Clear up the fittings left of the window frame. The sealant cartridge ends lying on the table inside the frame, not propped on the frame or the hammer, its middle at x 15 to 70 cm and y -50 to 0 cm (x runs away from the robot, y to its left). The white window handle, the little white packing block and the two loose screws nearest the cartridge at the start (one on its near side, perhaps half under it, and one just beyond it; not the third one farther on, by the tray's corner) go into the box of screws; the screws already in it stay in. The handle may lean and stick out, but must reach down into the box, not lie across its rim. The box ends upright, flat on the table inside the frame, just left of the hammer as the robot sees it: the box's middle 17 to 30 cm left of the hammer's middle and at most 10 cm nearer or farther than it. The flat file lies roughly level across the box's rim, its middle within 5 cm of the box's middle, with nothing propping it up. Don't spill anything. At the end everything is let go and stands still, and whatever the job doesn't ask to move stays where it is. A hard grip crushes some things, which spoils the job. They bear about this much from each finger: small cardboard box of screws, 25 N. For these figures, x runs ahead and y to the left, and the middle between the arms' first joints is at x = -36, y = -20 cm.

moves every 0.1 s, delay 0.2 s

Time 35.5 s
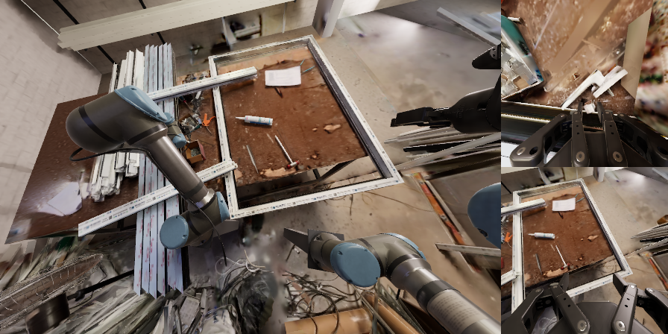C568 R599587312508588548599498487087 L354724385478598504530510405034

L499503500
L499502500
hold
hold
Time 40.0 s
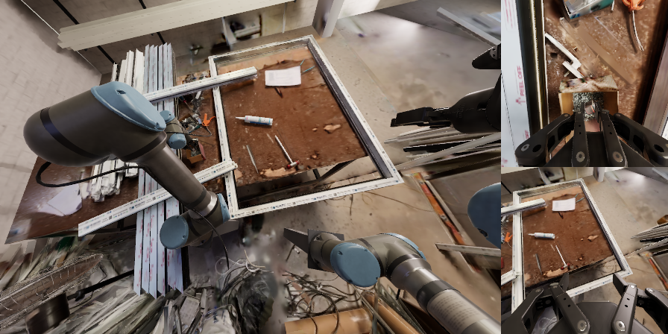C568 R599587312508588548599498487087 L385710367500600499596500530024

L500500500500500500508
hold
hold
hold
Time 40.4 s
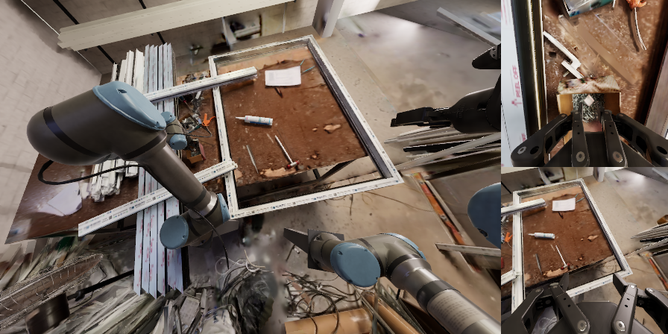C568 R599587312508588548599498487087 L385711367500600499596500530032

hold
L500489500
L500478500
L506463501501499500494
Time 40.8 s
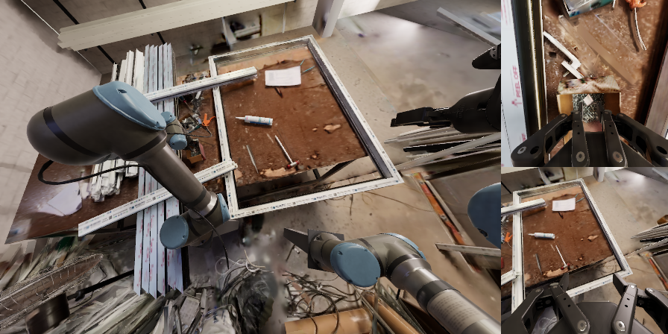C568 R599587312508588548599498487087 L385711367500600499596500530032

L512457502501498500494
L524472503501497500495
L531491503500496500500
L528505502500497500500
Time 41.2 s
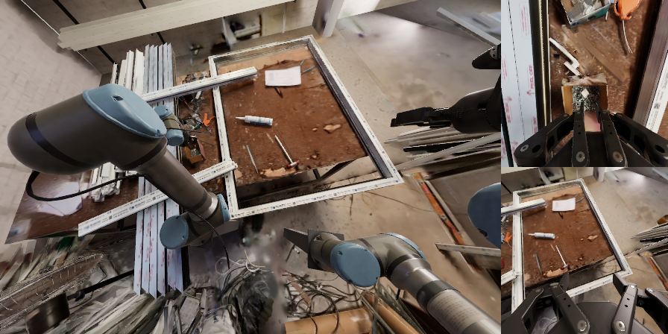C568 R599587312508588548599498487087 L388699367500600500595500531026

L519504501
L508503501
L504502501
hold
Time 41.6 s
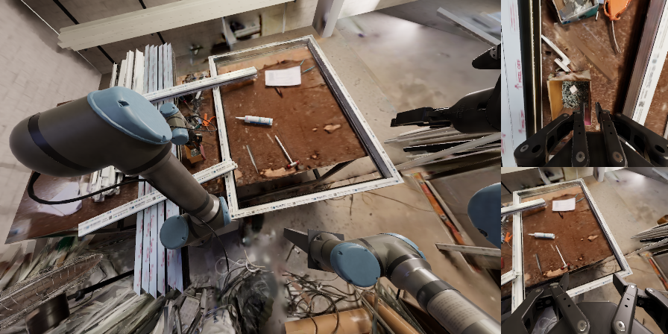C568 R599587312508588548599498487087 L396699368500600500594500534026

hold
hold
L500509500
L500519500
L500528499
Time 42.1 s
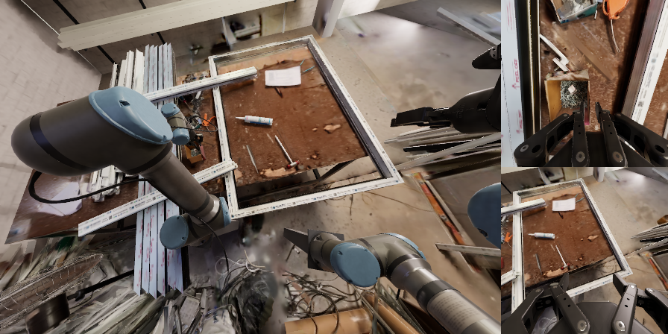C568 R599587312508588548599498487087 L397699368500600500594500534026

L500529499
L500523499
L500517499
L500507499500501500478
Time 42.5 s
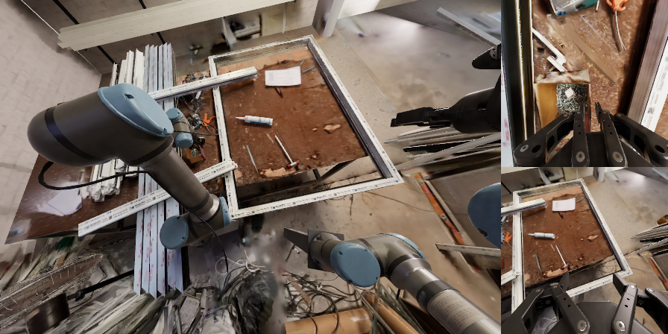C568 R599587312508588548599498487087 L397708368500600500594500534026

L500503499500501500478
L500500499500500500478
L500500500500500500495
hold
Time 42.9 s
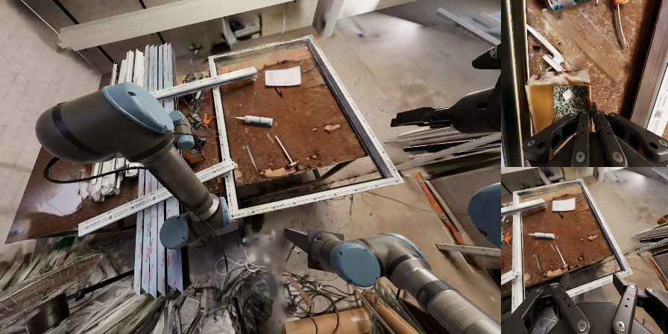C568 R599587312508588548599498487087 L397711368500600500594500533007

hold
hold
L501486501
L502473503
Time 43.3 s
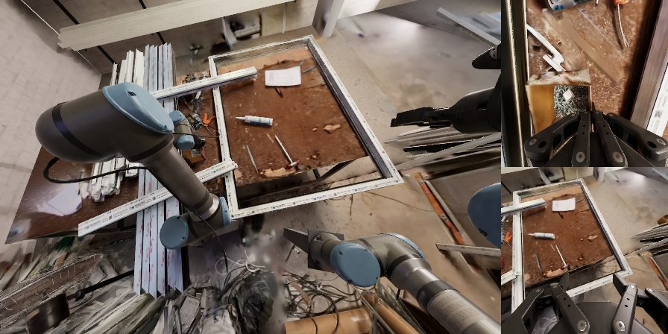C568 R599587312508588548599498487087 L397711368500600500594500533004

L503452504
L504443504
L523449507
L543464512
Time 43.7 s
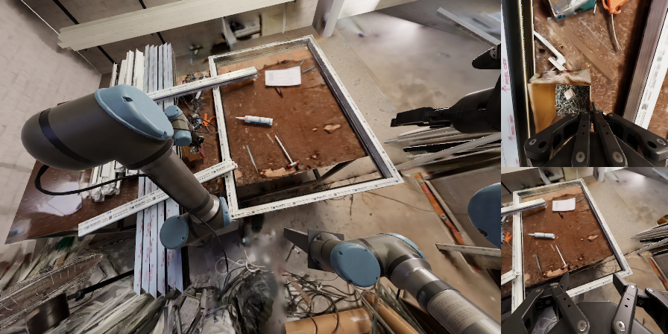C568 R599587312508588548599498487087 L398701368500600499594500533004

L561483515
L563491516
L565498516
L565499516
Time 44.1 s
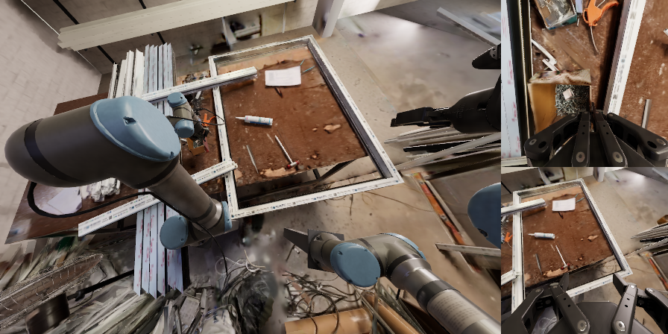C568 R599587312508588548599498487087 L413689372500600500594500533004

L566499516
L566499516
L566499516
L566499516
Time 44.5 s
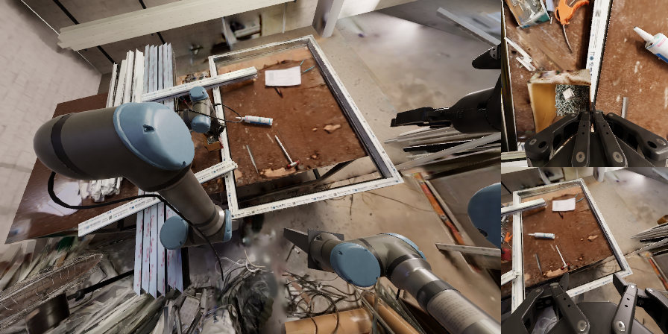C568 R599587312508588548599498487087 L437688378500600500594500533004

L566499516
L566499515
L566499515
L567499515
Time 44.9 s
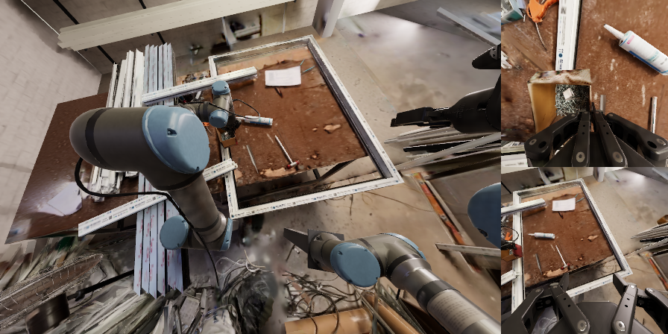C568 R599587312508588548599498487087 L461688383500600500594500533004

L566500516
L566500516
L564507515
L563514515
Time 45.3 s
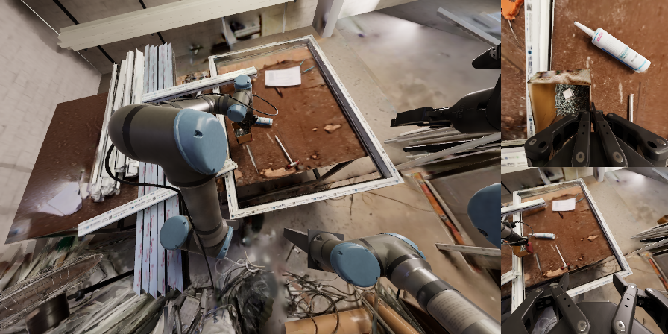C568 R599587312508588548599498487087 L485688389500600500594500533004

L543535510
L525550506
L507552501
L504542501
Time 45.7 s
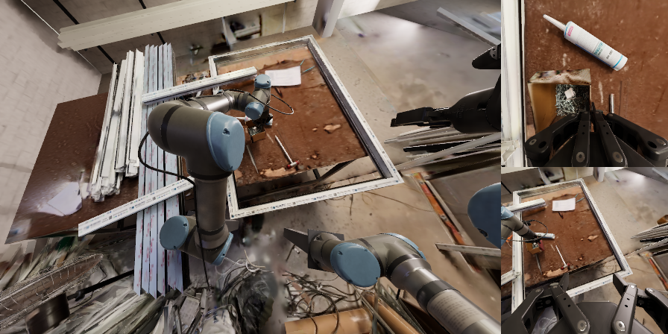C568 R599587312508588548599498487087 L504695393500600500594500533004

L500527500
L500519500
L500508500500500500516
L500503500500500500516
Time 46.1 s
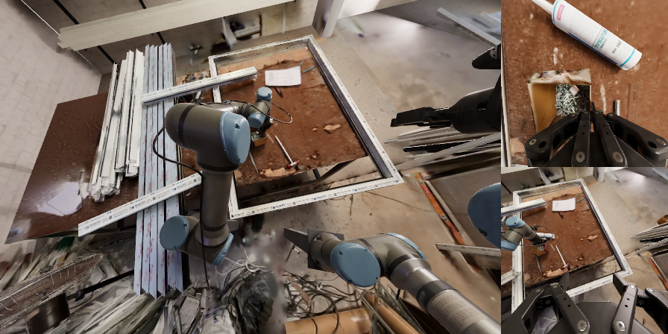C568 R599587312508588548599498487087 L506709394500600500594500533004

L500500500500500500515
hold
hold
hold
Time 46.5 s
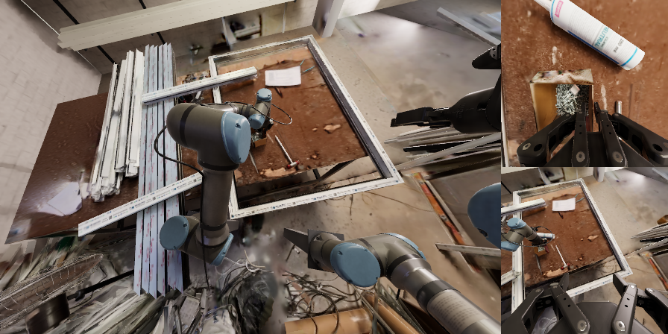C568 R599587312508588548599498487087 L506711394500600500594500533020

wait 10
L500487500
L500474500
L492455501500498500511
L484446501501497500511
L456462501501493501511
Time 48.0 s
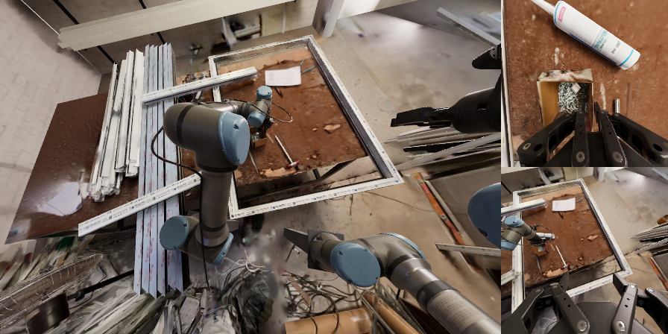C568 R599587312508588548599498487087 L505705393500600499594500533020

L434486500502490501500
L418507500501487501500
L420510500502487501500
L420513500502487502500
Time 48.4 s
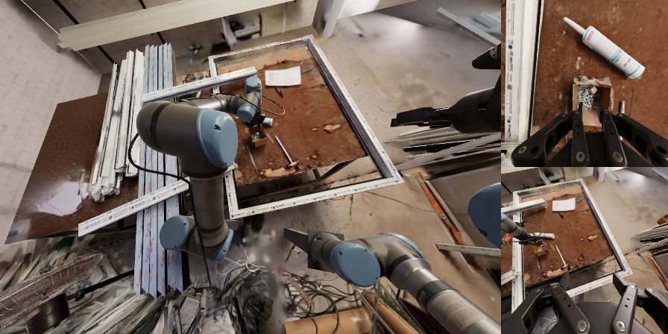C568 R599587312508588548599498487087 L489695393499600501591501542031

L420514500502487502500
L419514500502487502500
L420514500502488501500
L419514500502488501500
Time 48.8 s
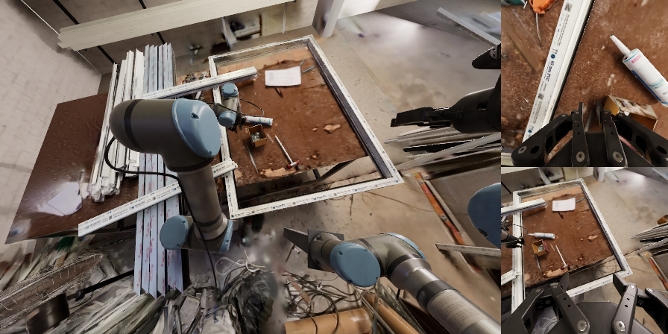C568 R599587312508588548599498487087 L460699393496600503582501557031

L419513500502488501500
L419513500501487502500
L420515500501487502500
L420516499501487502500
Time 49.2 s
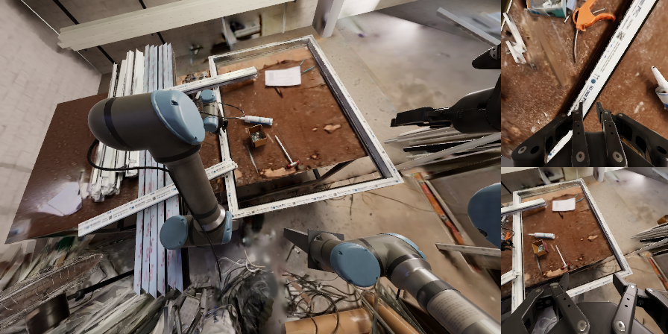C568 R599587312508588548599498487087 L430704394494600505573501569031

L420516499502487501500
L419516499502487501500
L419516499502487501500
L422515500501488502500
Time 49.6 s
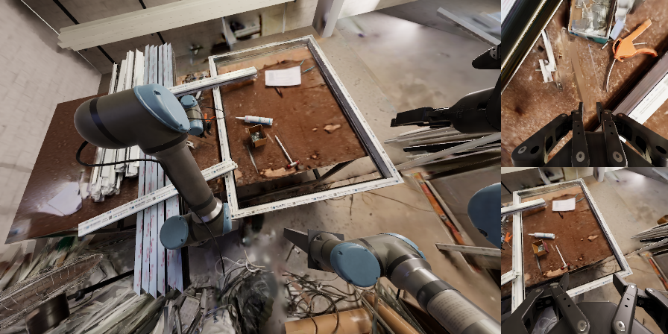C568 R599587312508588548599498487087 L401709393491599505560501580031

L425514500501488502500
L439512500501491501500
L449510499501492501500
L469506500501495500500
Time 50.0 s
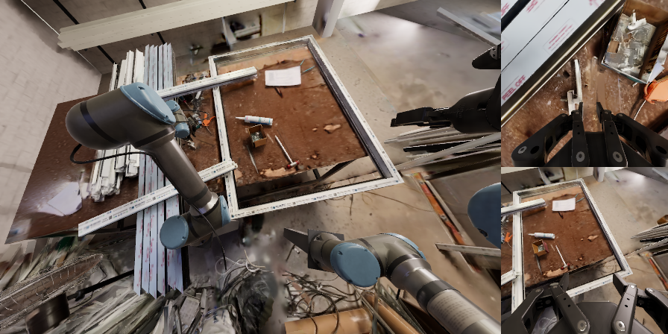C568 R599587312508588548599498487087 L373715393488599505547501588031

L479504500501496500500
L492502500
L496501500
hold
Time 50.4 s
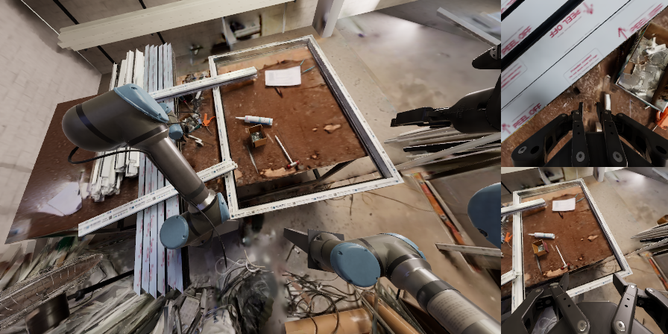C568 R599587312508588548599498487087 L362717393488599506542500591031

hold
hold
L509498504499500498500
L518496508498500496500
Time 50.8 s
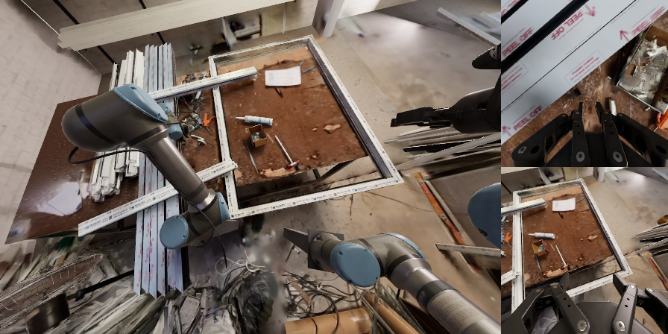C568 R599587312508588548599498487087 L362717393488599506541499591031

L532492515497499494500
L538489518496498492500
L537493518497498493500
L530500515497499493500
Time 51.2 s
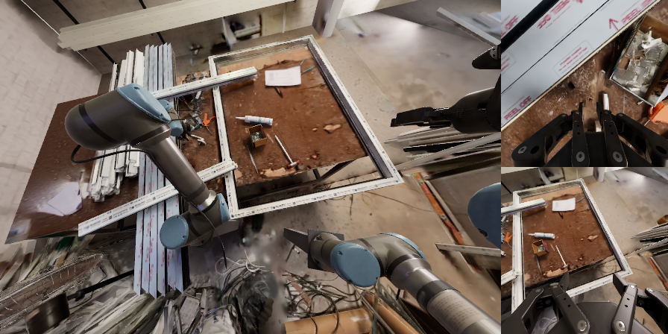C568 R599587312508588548599498487087 L369715396493600503540500591031

L517509508499500497500
L508512503
L502508499
L501504499
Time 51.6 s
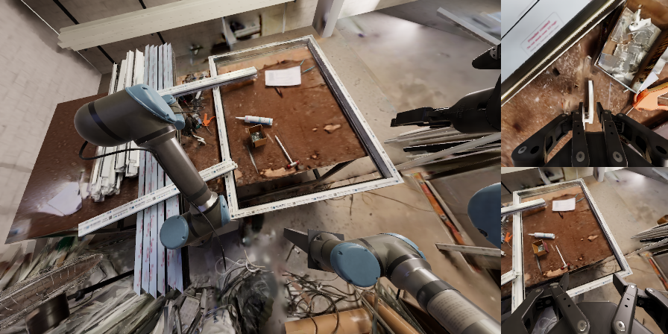C568 R599587312508588548599498487087 L378716401500600500539500592031

hold
hold
L504511501
L507522502
L506526502
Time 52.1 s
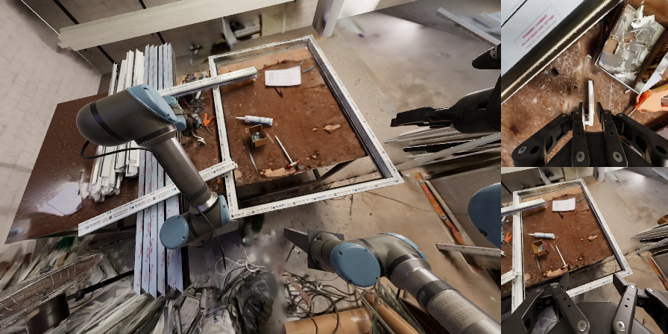C568 R599587312508588548599498487087 L378717401500600500539500592031

L503520502
L500510501500499500469
L500504501500499500469
L500500500500500500470
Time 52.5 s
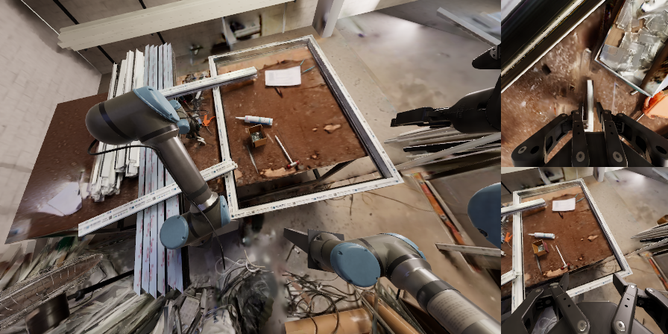C568 R599587312508588548599498487087 L380725401500600500539500592031

L501500500500500500487
L501500500500500500488
L500500500500500500488
hold
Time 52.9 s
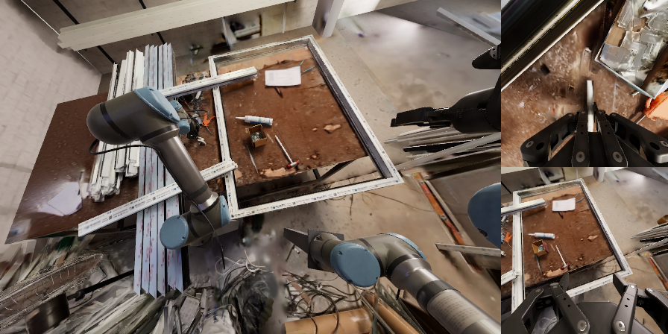C568 R599587312508588548599498487087 L380726402500600500539500592013

hold
L504487501
L508475502
L510452502
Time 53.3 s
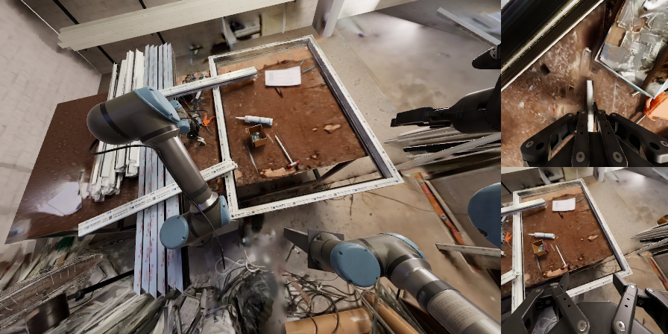C568 R599587312508588548599498487087 L380725401500600500539500592013

L509440500500500501490
L529440498502498506490
L550451496503497511490
L571467495505496515490
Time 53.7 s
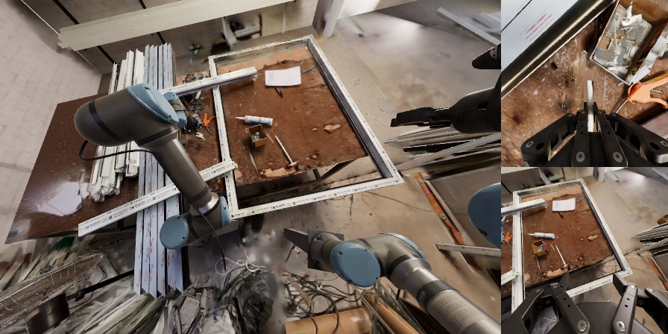C568 R599587312508588548599498487087 L383709402499600500538500592013

L574475495505496516490
L578482494506496517490
L578481494505496517490
L578481494505496516490
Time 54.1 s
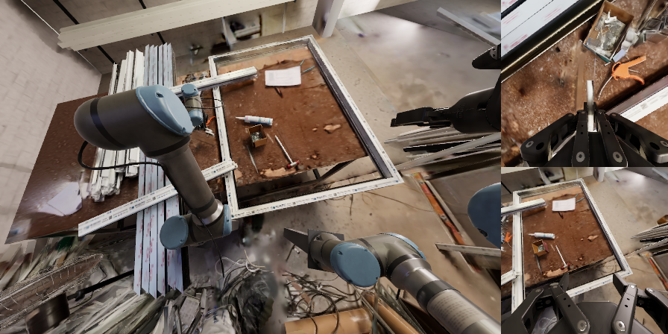C568 R599587312508588548599498487087 L408697400481598505534502594013

L577481494505496516490
L577481494506496516490
L577482494505496517490
L578482494505496517490
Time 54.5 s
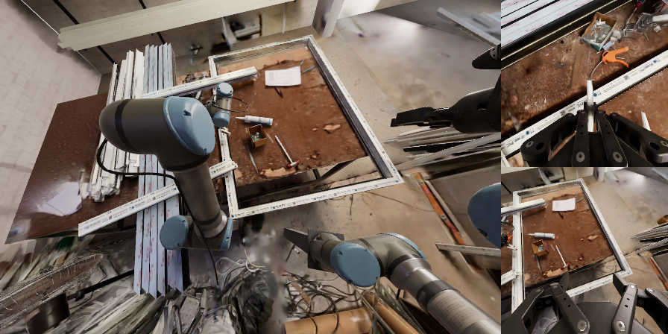C568 R599587312508588548599498487087 L436691398461592509528502596013

L578482495505496517490
L577482494505496516490
L576483494505496516490
L564489495504497513490
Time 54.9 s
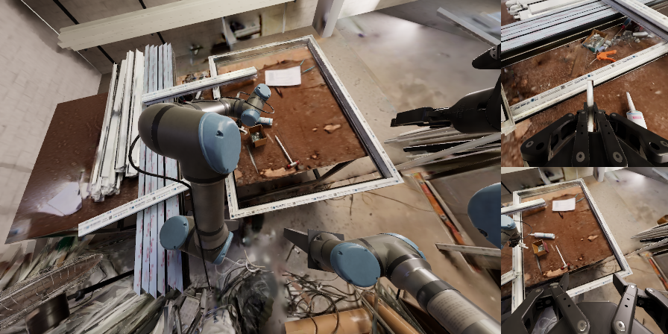C568 R599587312508588548599498487087 L464684395442580512523502597013

L554495496504497511490
L529506498502498506490
L513512499501499503490
L499511500
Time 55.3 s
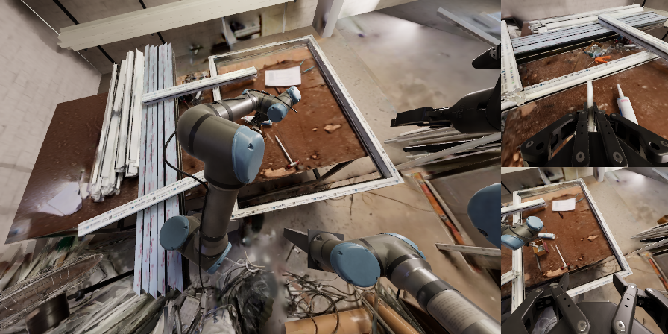C568 R599587312508588548599498487087 L487681394429569513518500598013

L499505500
hold
hold
L499510500
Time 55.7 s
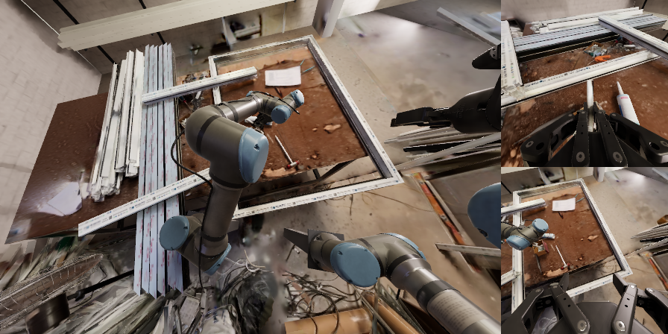C568 R599587312508588548599498487087 L488684393428568513518500598013

L500520500
L500529500
L500530500
L500530500
L500529500
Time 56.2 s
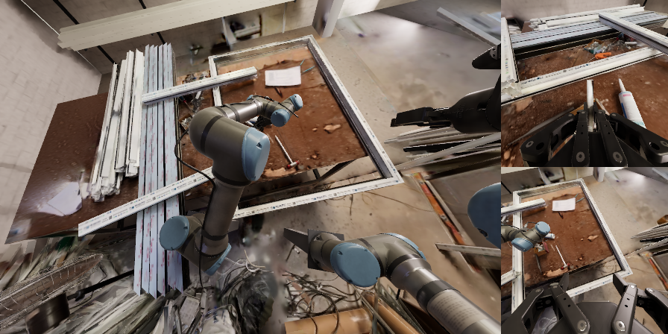C568 R599587312508588548599498487087 L488691393428568513518500598013

L500522500
L500515500
L500506500500500500514
L500502500500500500510
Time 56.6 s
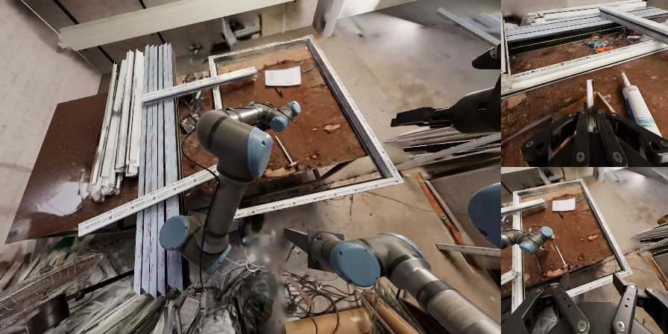C568 R599587312508588548599498487087 L488700393428568513518500598013

L500499500500500500510
hold
hold
hold
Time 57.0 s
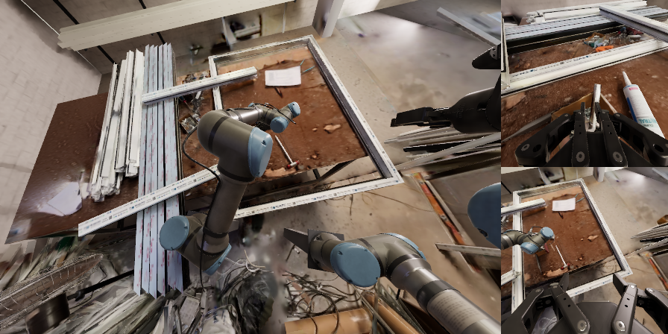C568 R599587312508588548599498487087 L488702393428568513518500598023

hold
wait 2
L505489499
L510479498
L515468493499504498518
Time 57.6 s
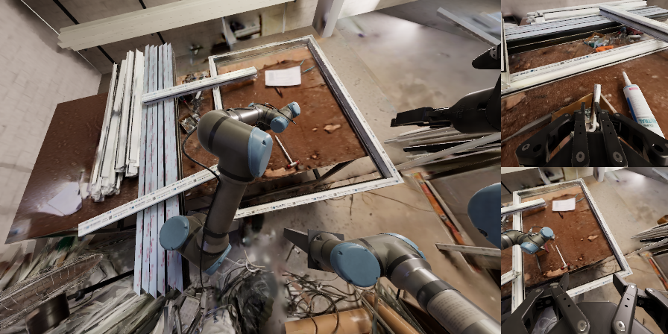C568 R599587312508588548599498487087 L488701393428568513518501598022

L517465488497507495518
L509478477492515490517
L501494470488520486500
L493508463485527483500
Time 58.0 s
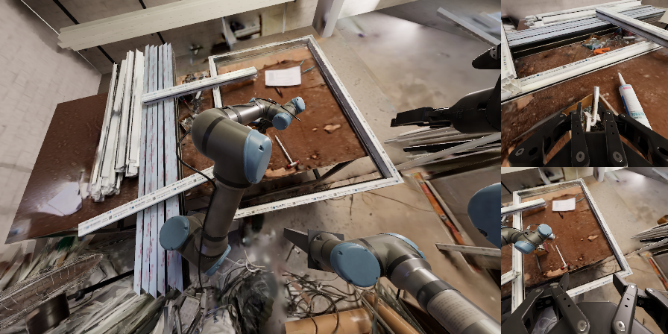C568 R599587312508588548599498487087 L493691390431571515524502597038

L491509463484528482500
L491510461484529482500
L491510460484528482500
L491512460484529482500
